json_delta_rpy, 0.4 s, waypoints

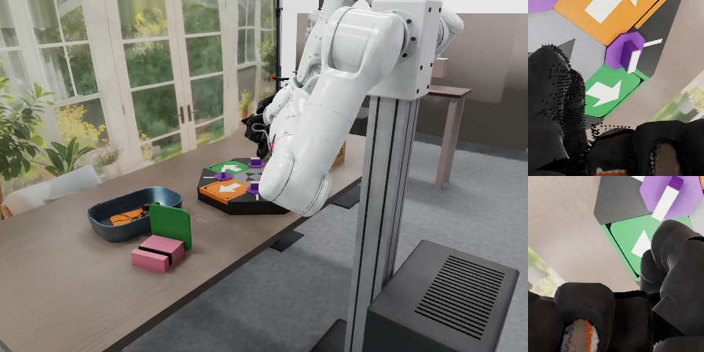R 467 -114 168, -6 9 -99, -90 -44 2, 0, tips 6 -150 186, 8 -140 173, 0 -131 118, 8 -123 102, 20 -127 101. L 363 44 153, 0 -1 -100, 97 -23 0, 0, tips -13 156 183, -5 147 170, -19 132 96, -3 134 89, 8 132 78. Camera -325 938 550, 56 -73 -38, -79 -61 0

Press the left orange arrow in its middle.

{"right": {"position": {"x": 49.8, "y": 48.8, "z": -7.2}, "rotation": {"roll": 4.3, "pitch": 1.7, "yaw": 9.5}, "thumb": {"thumb_x": -0.3, "thumb_y": 0.1, "thumb_z": 0.1}, "ring": {"ring_x": 0.1, "ring_y": 0.0, "ring_z": 0.1}, "little": {"little_x": 0.1, "little_y": 0.0, "little_z": 0.1}}, "left": {"position": {"x": 47.2, "y": 31.7, "z": -29.2}, "rotation": {"roll": 0.8, "pitch": -0.5, "yaw": -9.0}, "thumb": {"thumb_x": -0.2, "thumb_y": 0.0, "thumb_z": 0.0}, "middle": {"middle_x": -0.1, "middle_y": 0.0, "middle_z": -0.1}}}
